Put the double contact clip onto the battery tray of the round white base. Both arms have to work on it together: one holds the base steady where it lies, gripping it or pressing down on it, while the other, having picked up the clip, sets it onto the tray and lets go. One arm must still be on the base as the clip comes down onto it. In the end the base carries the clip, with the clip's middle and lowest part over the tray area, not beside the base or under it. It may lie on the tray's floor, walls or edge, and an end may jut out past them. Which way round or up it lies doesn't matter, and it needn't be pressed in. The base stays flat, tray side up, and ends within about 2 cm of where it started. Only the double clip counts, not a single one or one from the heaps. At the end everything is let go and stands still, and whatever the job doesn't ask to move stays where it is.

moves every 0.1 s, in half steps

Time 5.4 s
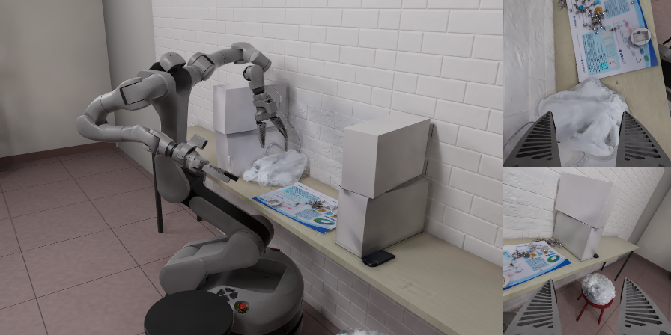C521 R484658629588535468480467408119e339622707 L530660754530595495414524454119e486551828

R508504504500496500460 L500504489497500499469
R517508506501492502460 L498510477496498500468
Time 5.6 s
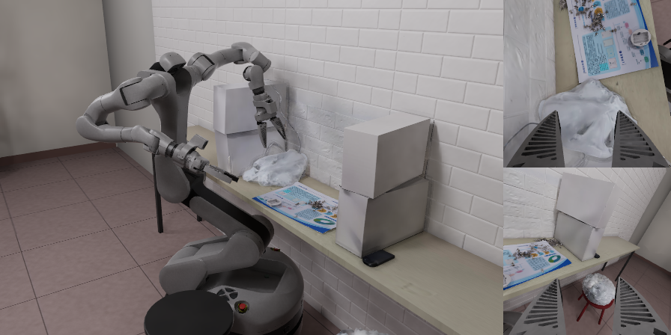C521 R485658630589535470482467407087e339624706 L530660753530595494415524454092e486551828

R522510507501490502460 L496514472496498500487
R522508507498490501460 L496514472495498498500e506476483
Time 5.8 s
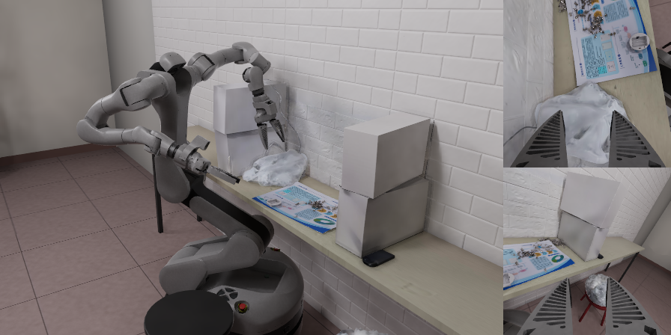C521 R487659631589536473486466407053e340627704 L529663751530595493415523453086e487550827

R522508509498490501460 L496512472495498498500e503470484
R519508506501492502480 L509494471494498496500
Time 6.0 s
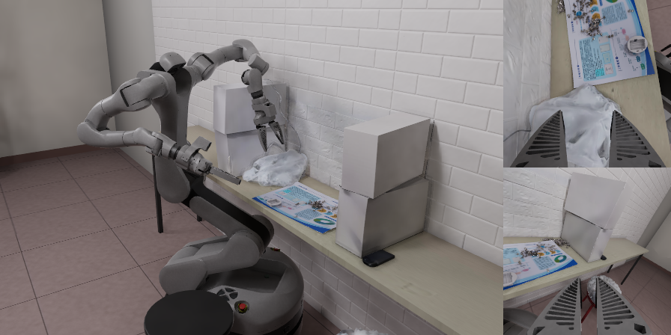C521 R489660632590536476489466407024e341630702 L529663748531595491416523451086e488548825

R518506504501494502494 L504504475495498498500
R519508506499492503500 L499512475495498498500
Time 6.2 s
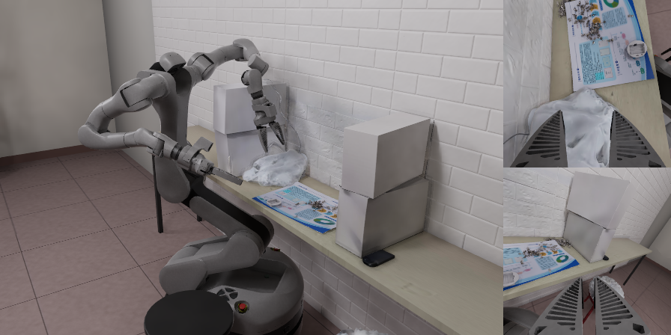C521 R491661632590537478492466406020e342632699 L529664745532594490416523450086e489547824

R520508508499490503500 L497514474495498498500e506470476
R519508506499490503500 L498512473495498498500e505462473
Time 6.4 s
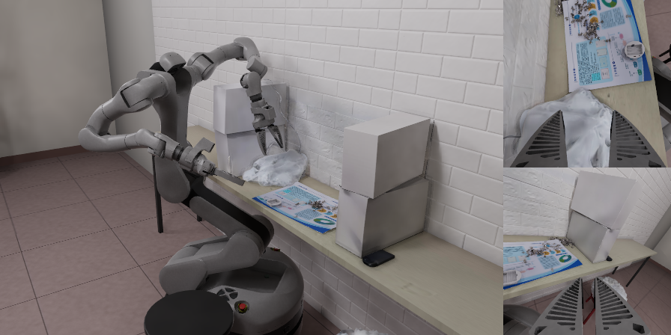C521 R492662633591538482495466406020e343635697 L528666743532594489417522449086e490545822

R519508506499490503500 L509498467494500496500
R522508507500490504500 L504506471495498498500
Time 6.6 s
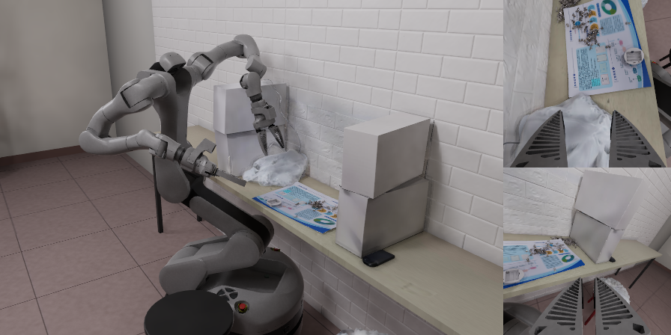C521 R494663634591539485499466406020e345638693 L529666739533593487417522448086e490543820

R522508507500490504500 L498514473495498498500
R518504502499492503500 L497512480e507482478
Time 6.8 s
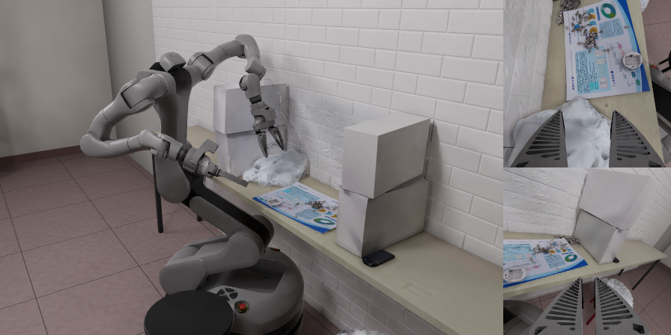C521 R496664635591541488503465406020e347641690 L528668737534593486418521447086e492542818

R517506505499492503500e519522482 L497512480496498500500e507478474
R519508506499492503500e521524477 L503508473493498498500
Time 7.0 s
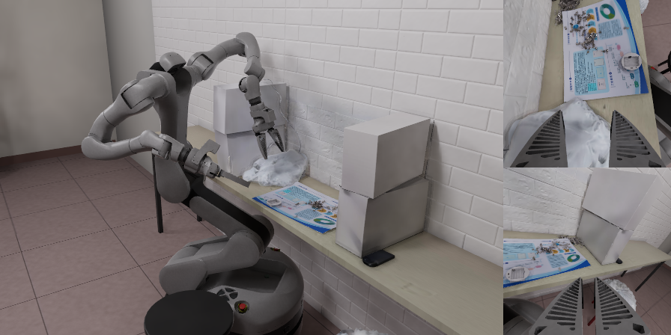C521 R498665636590542491506465406020e348643688 L528669735534593484418521446086e493540816

R520508503499490503500 L502508470493498498500
R518510504498490505500 L496514472496498500500
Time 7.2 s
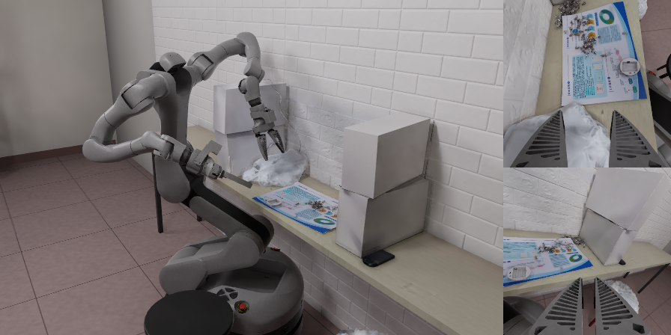C521 R499666636590543494510465407020e350645685 L529669732535592482419520445086e494540814

R521508505498490505500 L497514474495498498500e515490471
R521508505498490505500 L495516476e514488469
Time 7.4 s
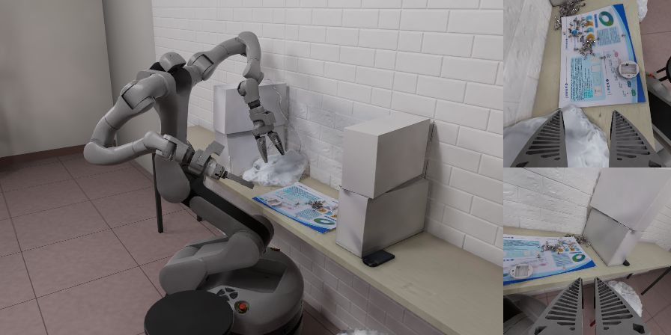C521 R501667637589545497514465407020e352647681 L528671729535592481420519444086e495540812

R518506502497492503500 L497510475496500500500
R518508504498490505500 L496512478496498500500
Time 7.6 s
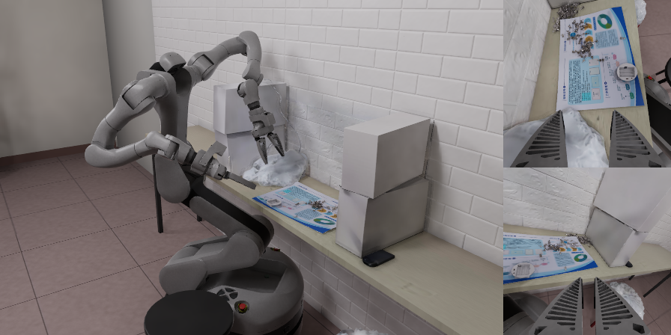C521 R503668638589546499518464408020e354649677 L528672727536591480420519443086e497539810

R519510506498490505500 L497514475495498498500
R523508504498490505500 L497516474495498498500e515492467
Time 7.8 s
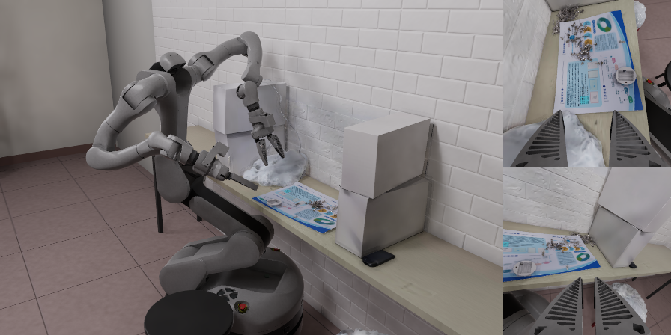C521 R505669638588548502522464409020e357651673 L528673724537590478421518442086e498540808

R522510507498488507500 L497516474494498500500e515490465
R522508507498488505500 L498512471
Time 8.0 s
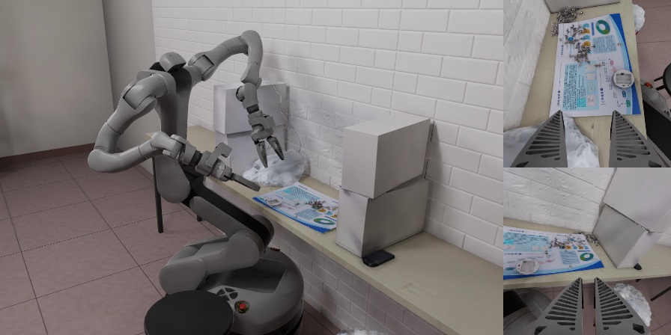C521 R507670639586550506527464410020e360653668 L528674721537590476421517441086e500539804

R521506505498490505500 L497512475496498500500
R522510507496488506500 L496516478496498500500
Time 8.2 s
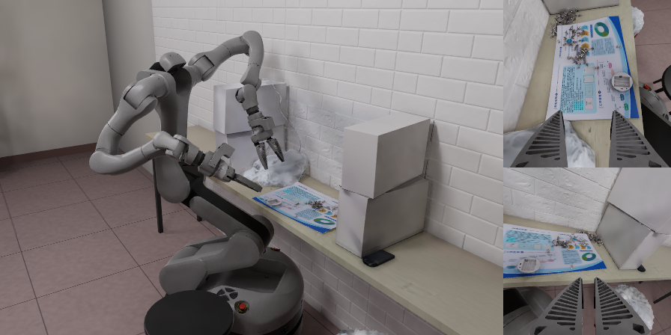C521 R508671640585552508531464412020e362654664 L528675719537589475421516440086e501540802

R524510508496488508500 L497516475495498498500
R524510508496488508500 L497516474495498498500e516500462
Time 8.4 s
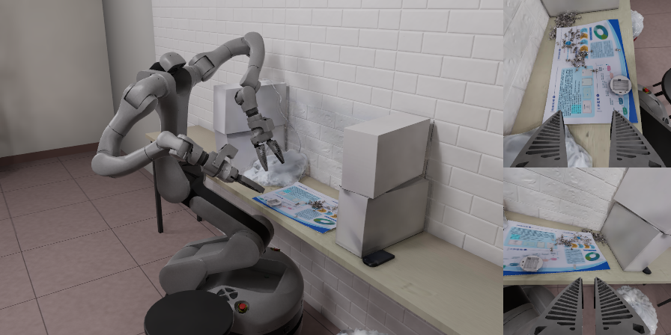C521 R511673641583555511536464414020e366655659 L528677716539588474422516439086e503541800

R525508505496488506500 L495518474494498500500e514496458
R524510506496488508500 L497514474
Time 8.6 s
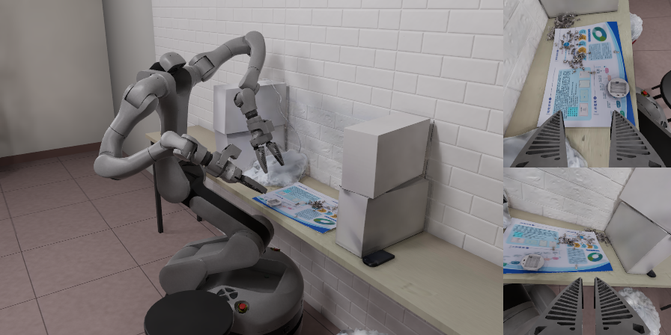C521 R513674642581557514540464416020e369655655 L527678713539588472422515439086e504540796

R516506503498492505500 L497510482497500499500
R518504502496492506500 L498512484496498500500
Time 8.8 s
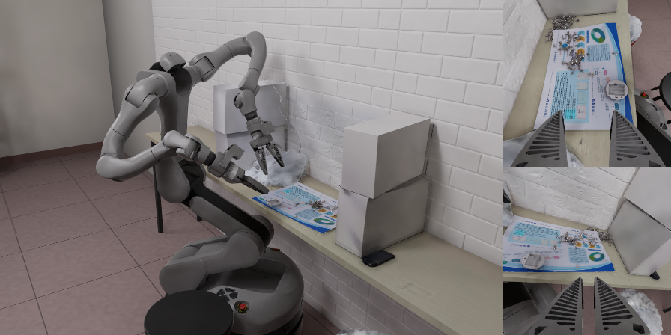C521 R514675642579559516543464417020e372655651 L527679712539587471423514438086e505541794

R521512509495488508500 L498514477494498500500
R525510504493488509500 L497516475496498500500e513504461
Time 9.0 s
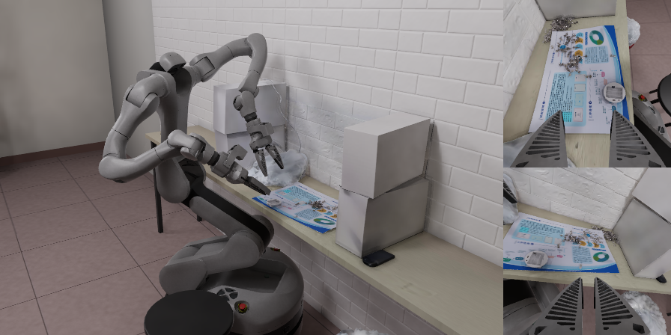C521 R516677644576562519548464420020e376655646 L527680709539587469423513437086e507542792

R527510503493488509500 L499516475496498500500e512500453
R523506500494490507500 L497514480496498500500
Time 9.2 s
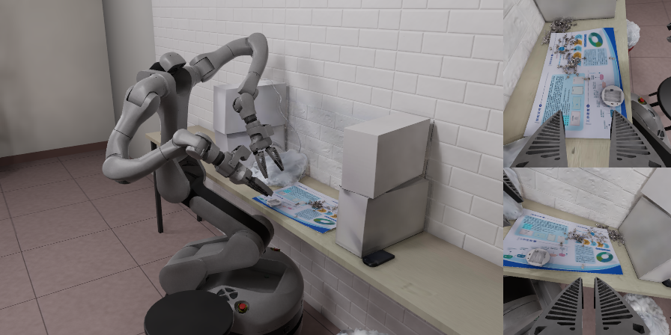C521 R518678644573565520553464423020e380654642 L527681707540586468424512437086e508543788

R523506498495492508500 L497516482496498500500
R523512504493490511500 L499516479496498500500
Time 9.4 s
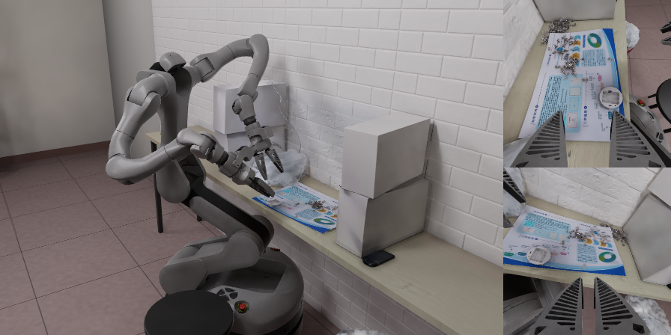C521 R520680646570568522557465426020e384653638 L527683705540585467424511436086e509544786

R528510500491490510500 L498516477496498500500e511508460
R527508498491490510500 L498516477496498500500e509504454
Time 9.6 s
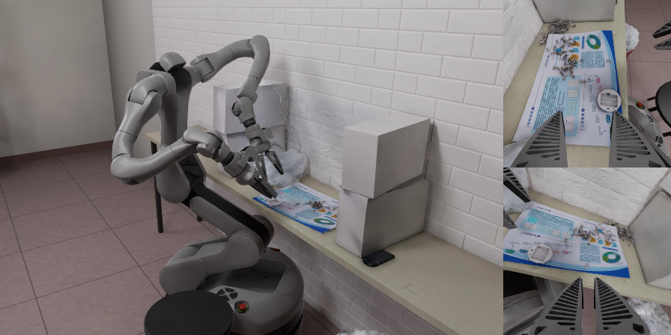C521 R522682647566571523562466429020e389652634 L527684702541585466425510435086e510545783

R521502494494494507500 L497512482
R523502494494494507500e542472452 L497514486496498500500
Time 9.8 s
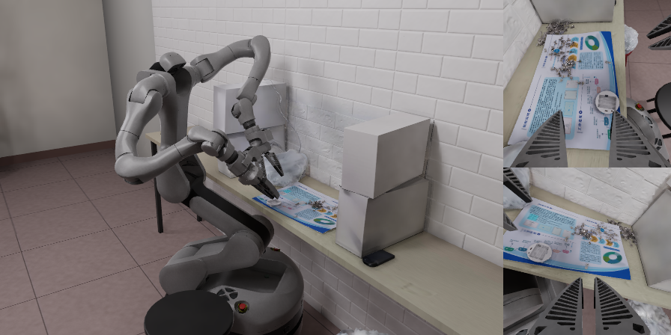C521 R524683648563573524565467431020e394650630 L526685700541584465425510435086e511546780

R524512502492492512500e551466447 L497514482
R530508489487492511500 L497516482496498500500e505510462
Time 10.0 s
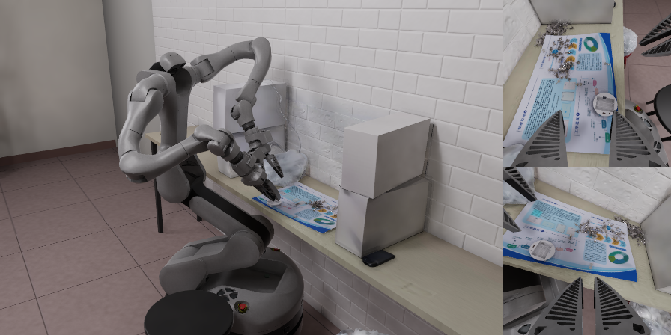C521 R525686649559577524569468435020e398647625 L526687699542583464425509434086e512547778

R531502491489492510500 L499516479e504506458
R524496491493496505500 L498510484497498499500
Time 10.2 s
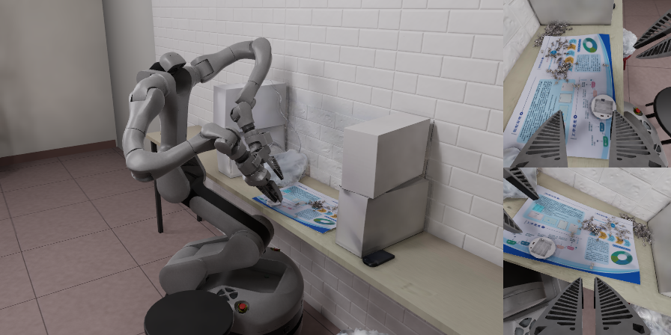C521 R528687649555580524572469438020e404645623 L526688697542583463426508434086e512548774

R526496490492498507500 L499510485496498500500
R523512500490498514500e563462468 L499512485
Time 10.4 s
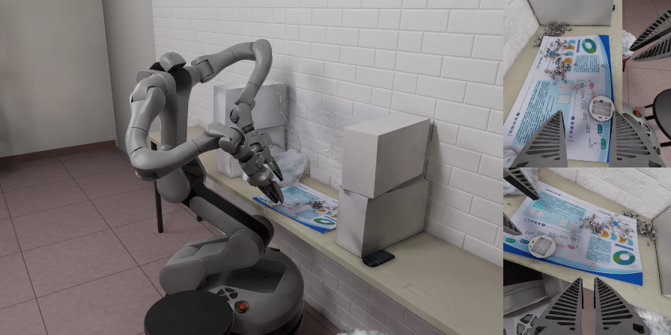C521 R528689651550583523575472440020e409643621 L526689695542582462426507433086e513550772

R534500494489498510500e570456465 L500514483496498500500e501506463
R539494485488498509500 L499514481e499506458
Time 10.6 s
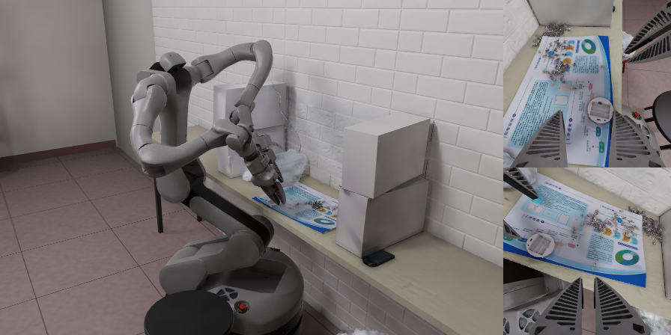C521 R530691651546587521577473442020e415639618 L526690693543582461427506432086e513550769

R528492490494500507500 L497510486
R528492494492502507500 L498512488496500501500
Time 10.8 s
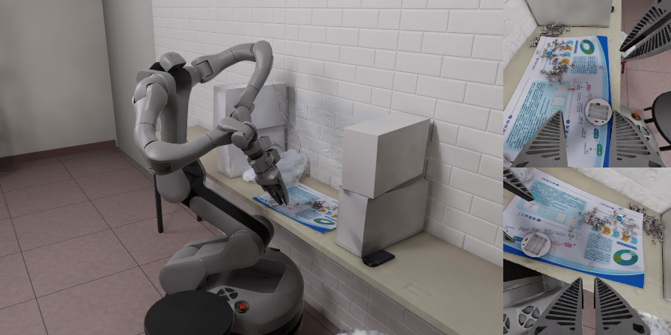C521 R532691650543589518578474443020e421637618 L526691692543581461427506432086e513551767

R524508502490504514500 L499514485496498500500
R533502503490504514500e581454495 L498516484496498500500e499514464
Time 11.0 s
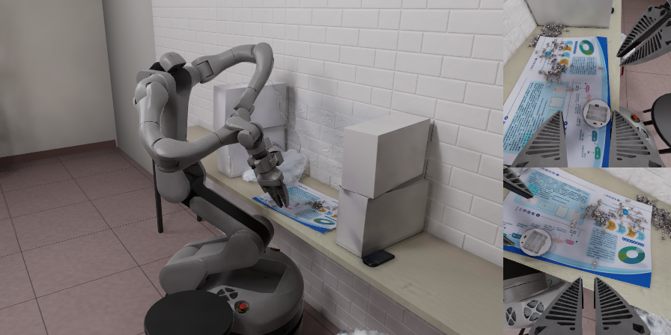C521 R533695651536592515579478443020e428635618 L526692691543581460427505432086e513553765

R536496499492504512500e575450496 L498514484e497508463
R540488492491508510500 L499512485496500500500
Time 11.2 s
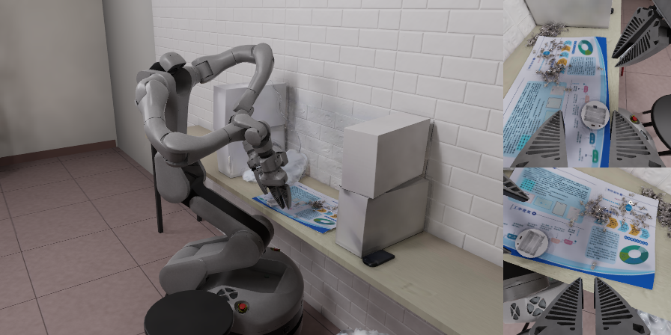C521 R535696651532594512579481442020e435630618 L526693689544580459427504432086e513554762

R532496499493508511500 L499514485
R527498503493506511500 L498514490496498500500e498514473
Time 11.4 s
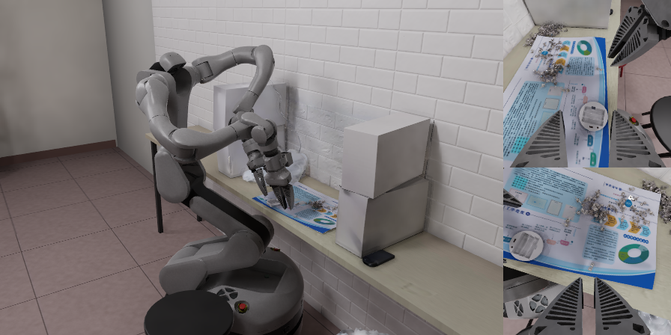C521 R537697651527596509579483441020e441627620 L526695688544579458428503431086e514556761

R522500502495506510500e558458513 L498512488e498510471
R520496503496506508500e546460509 L497510491
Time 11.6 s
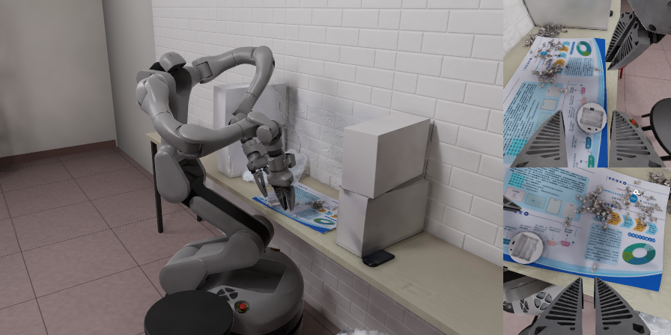C521 R538698652523597508578486440020e446624621 L526696687544579457428503431086e513557758

R526490495496506506500 L497510492
R518498502497506510500 L500510494498498501500
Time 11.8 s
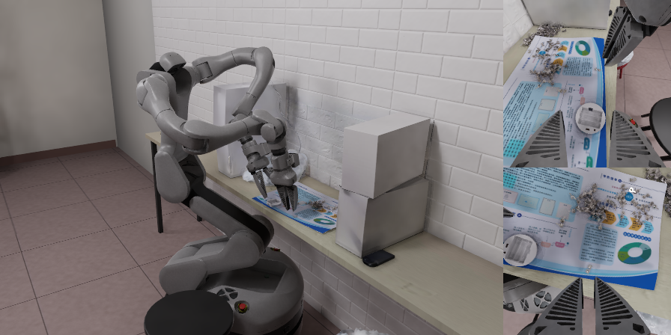C521 R540698652520598506578488438020e450622623 L525696686544579457428503431086e513558757

R512502504497506510500 L500510496
R513502506497506510500 L500508496497500499500e496506478
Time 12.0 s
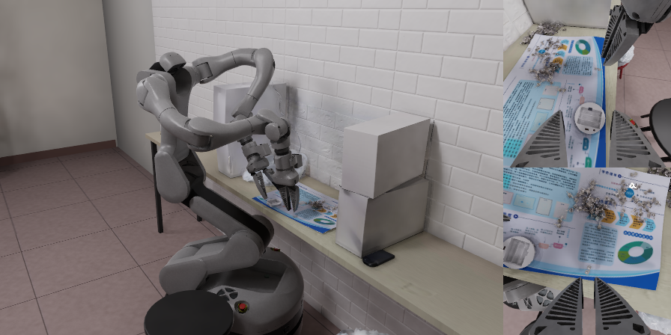C521 R541699652516599504577490437020e454620625 L525697686544579457428502430086e513559756

R510502505499506509500e536468517 L502506493e495504474
R510500505498504507500e530466512 L501506491498500501500
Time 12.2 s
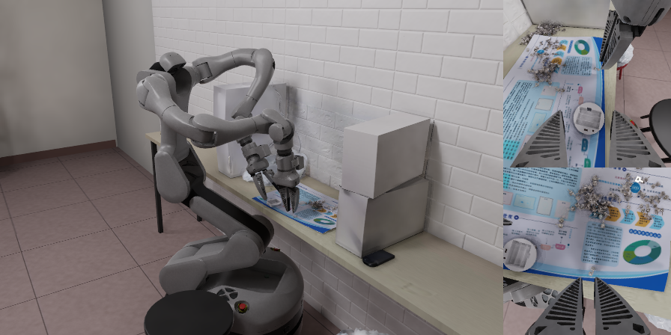C521 R540700653512599504576493435020e457617627 L525698685544578456428502431086e513559754

R519492495495504504500 L502506495
R513494501 L499504498
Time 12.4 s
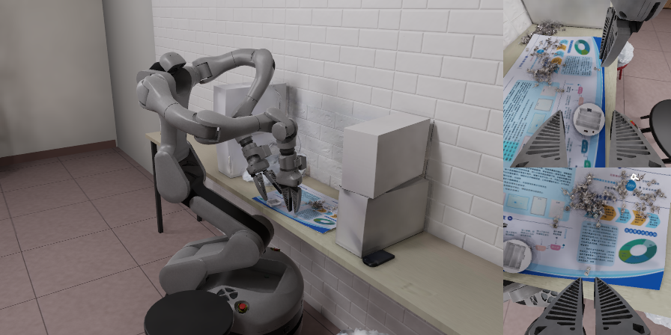C521 R542700652511599502575493434020e459615629 L526699685544578456428502431086e513559754

R508498505501502502500 L499504496
R504502505500502504500 L499504496497498499500e495504481
